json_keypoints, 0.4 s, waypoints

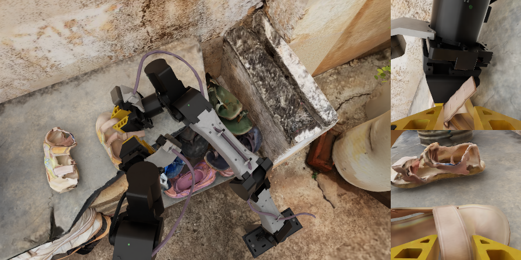R 480 57 36, 14 97 -22, 98 -16 -9, 22. L 387 26 67, 91 -19 -37, -42 -37 -83, 22. Camera 147 -12 650, 32 -16 -93, -48 -87 -2
{"right": {"points": [464.3, -59.1, 61.7, 459.7, 60.3, 37.8, 501.3, 53.7, 34.0]}, "left": {"points": [278.2, 49.2, 111.4, 378.4, 18.6, 49.4, 395.9, 34.0, 83.9]}}

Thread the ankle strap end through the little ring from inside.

{"right": {"points": [464.7, -59.9, 59.6, 465.8, 58.5, 33.4, 501.0, 52.1, 30.3]}, "left": {"points": [278.0, 48.9, 116.2, 379.5, 19.6, 55.5, 396.4, 35.4, 91.0]}}
